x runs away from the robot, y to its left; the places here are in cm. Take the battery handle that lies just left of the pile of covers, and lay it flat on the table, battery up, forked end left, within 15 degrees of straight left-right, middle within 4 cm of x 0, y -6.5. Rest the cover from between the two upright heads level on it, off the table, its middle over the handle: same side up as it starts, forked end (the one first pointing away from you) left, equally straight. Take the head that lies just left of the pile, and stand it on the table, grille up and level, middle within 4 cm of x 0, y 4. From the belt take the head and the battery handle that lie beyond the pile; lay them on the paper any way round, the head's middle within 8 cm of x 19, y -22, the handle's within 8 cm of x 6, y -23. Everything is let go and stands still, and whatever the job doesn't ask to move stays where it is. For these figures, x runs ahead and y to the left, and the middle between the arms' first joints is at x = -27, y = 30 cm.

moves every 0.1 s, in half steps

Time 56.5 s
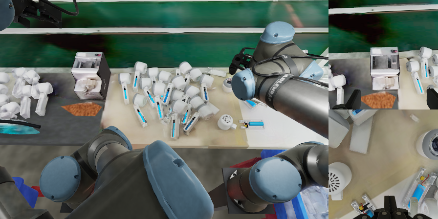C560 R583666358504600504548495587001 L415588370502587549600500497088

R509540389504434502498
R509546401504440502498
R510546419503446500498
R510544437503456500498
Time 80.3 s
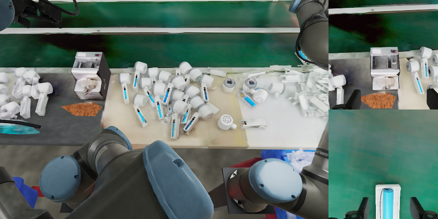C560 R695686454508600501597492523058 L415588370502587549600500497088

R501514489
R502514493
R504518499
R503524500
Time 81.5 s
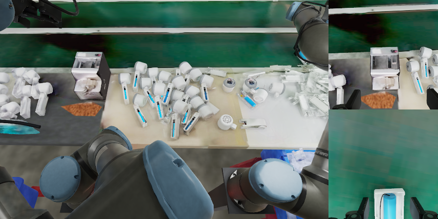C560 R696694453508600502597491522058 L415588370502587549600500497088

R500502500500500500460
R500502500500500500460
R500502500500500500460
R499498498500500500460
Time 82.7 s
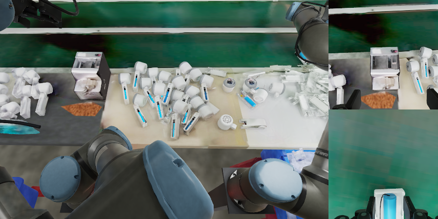C560 R695693454508600502597491522041 L415588370502587549600500497088

R486486514
R486486517
R484486518
R487488516
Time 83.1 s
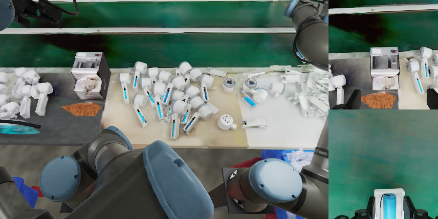C560 R692691456508600502597491522041 L415588370502587549600500497088

R487488516
R486488517
R487488516
R494482508
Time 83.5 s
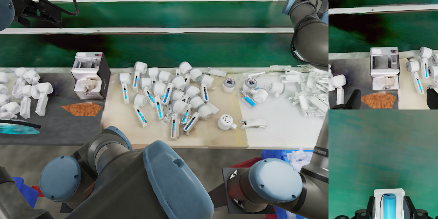C560 R690689459508600502597492522041 L415588370502587549600500497088

R500474503
R500464503
R501456504
R500466503
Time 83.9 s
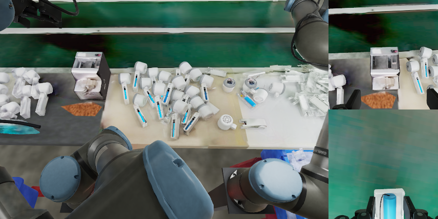C560 R690685459508600501597492522041 L415588370502587549600500497088

R500466503
R500464503
R500468503
R501466504
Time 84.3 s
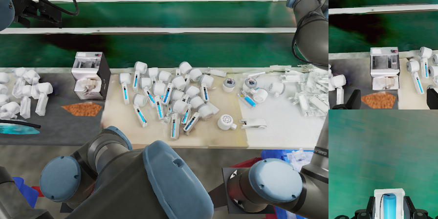C560 R690682459508600501597492522041 L415588370502587549600500497088

R500464503
R500454503
R500454503
R500466503
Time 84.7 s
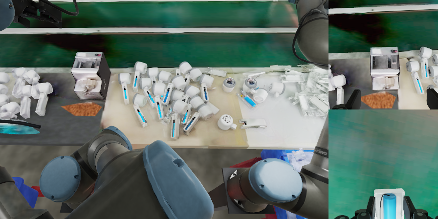C560 R690677459508600501597492522041 L415588370502587549600500497088

R500478503
R500488503
R500490503
R500490503
R498492501
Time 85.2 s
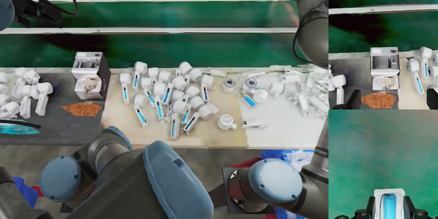C560 R690675459508600502597492522041 L415588370502587549600500497088

R498494501
hold
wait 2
R499500498
R495496491500506500490
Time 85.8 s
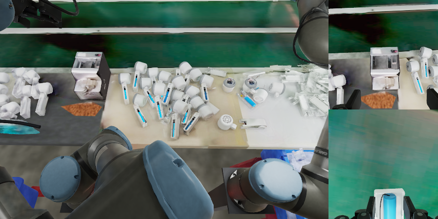C560 R690674459508600502597491521041 L415588370502587549600500497088

R488488479500512500490
R479480468500520500490
R471476456500524500490
R464474444501530502490
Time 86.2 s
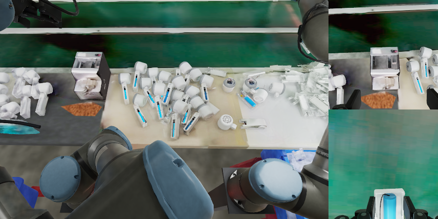C560 R686671453508600501599491509041 L415588370502587549600500497088

R460472430501536502490
R451472416500540503490
R445474403500544503490
R439478389501546502490
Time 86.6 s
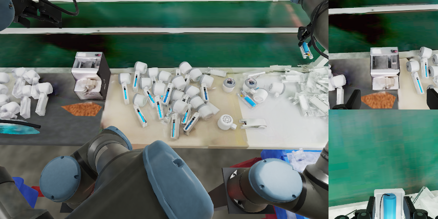C560 R679667439507600499599493487041 L415588370502587549600500497088

R435484378501548502490
R431490367500548500490
R431496357500548500490
R430502350500550500490
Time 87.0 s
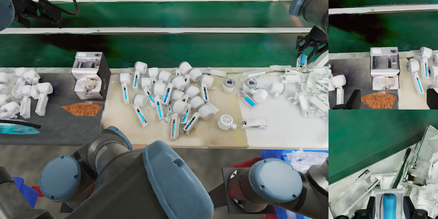C560 R665665412507600497588493454041 L415588370502587549600500497088

R432510346500548500490
R429516346498548501490
R433522348498544501490
R437526355500542500490
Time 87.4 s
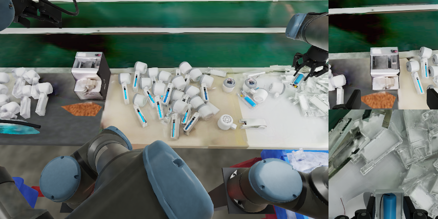C560 R653668384505600494571492430041 L415588370502587549600500497088

R443530363499538498490
R449530376499536498490
R457530392497530500490
R464526413500524500490
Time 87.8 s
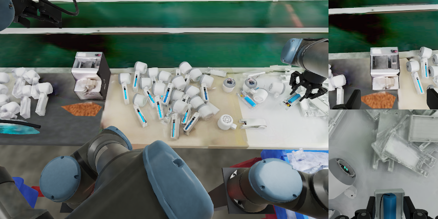C560 R644673362505600493554491417041 L415588370502587549600500497088

R472520435500516500490
R482512460500510500490
R493506482
R499502496
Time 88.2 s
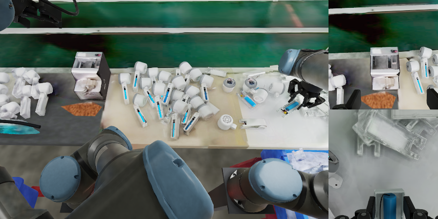C560 R641675355504600492549491413041 L415588370502587549600500497088

hold
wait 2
R500514500
R500526500
R500534500
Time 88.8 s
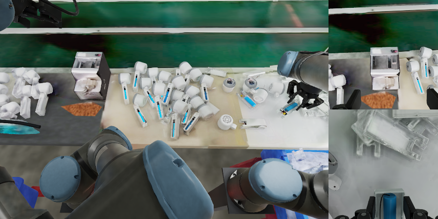C560 R641677355504600492549491413041 L415588370502587549600500497088

R499534498
R499534498
R499536498
R500534500
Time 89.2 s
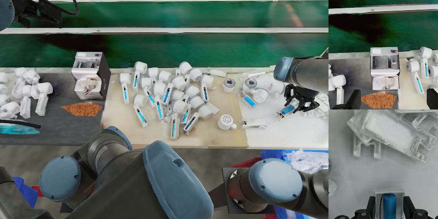C560 R641683355504600492549491413041 L415588370502587549600500497088

R500534500
R500522500
R499518498
R499516498
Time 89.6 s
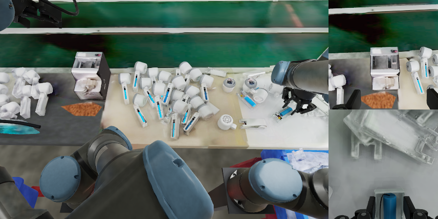C560 R641687355504600492549491413041 L415588370502587549600500497088

R499518498
R500514500
R500512500
R500510500
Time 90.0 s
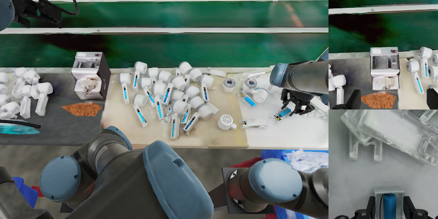C560 R641689355504600492549491413041 L415588370502587549600500497088

R499508498500500500517
R500504500500500500517
R499502498500500500517
R500502500500500500514
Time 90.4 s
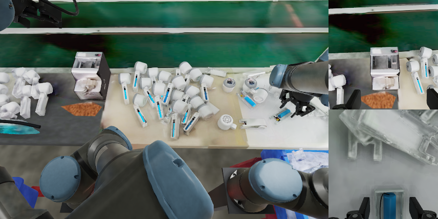C560 R641690355504600492549491413057 L415588370502587549600500497088

hold
hold
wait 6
R500488500
R500476500
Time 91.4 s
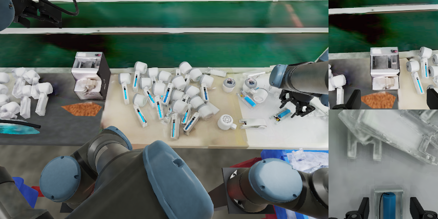C560 R641689355504600492549491413058 L415588370502587549600500497088

R501476502
R501474504
R500472503
R500462503
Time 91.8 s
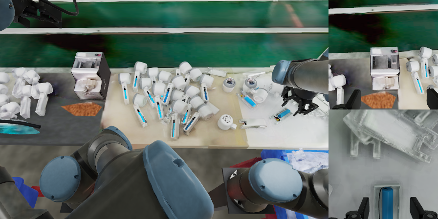C560 R641685355504600492549491413058 L415588370502587549600500497088

R500464503
R501476504
R501488504
R501496502
